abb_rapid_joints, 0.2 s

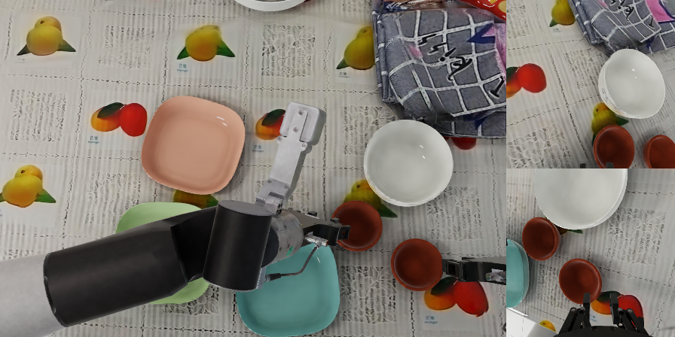R joints 35 91 -63 -116 110 42 -10, 308 -293 73, 21 36 -91, 15 -93 -33, 25. L joints -45 18 73 -100 -114 28 62, 362 -105 72, 29 -43 -85, -33 -88 33, 25. Camera 172 -17 981, 28 1 -96, 3 -100 0
T_ROB_R: MoveAbsJ [34.5,91.2,-63.3,-116.0,110.0,41.8,-10.2], vmax, fine, tool0;
T_ROB_R: g_MoveTo 25.0;
T_ROB_L: MoveAbsJ [-45.5,17.6,73.2,-99.7,-114.4,28.3,62.5], vmax, fine, tool0;
T_ROB_L: g_MoveTo 25.5;

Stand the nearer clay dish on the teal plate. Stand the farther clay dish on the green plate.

T_ROB_R: MoveAbsJ [34.5,91.1,-63.4,-115.9,109.9,41.7,-10.3], vmax, fine, tool0;
T_ROB_R: g_MoveTo 25.3;
T_ROB_L: MoveAbsJ [-45.6,17.4,73.3,-99.4,-114.4,28.4,62.4], vmax, fine, tool0;
T_ROB_L: g_MoveTo 25.8;
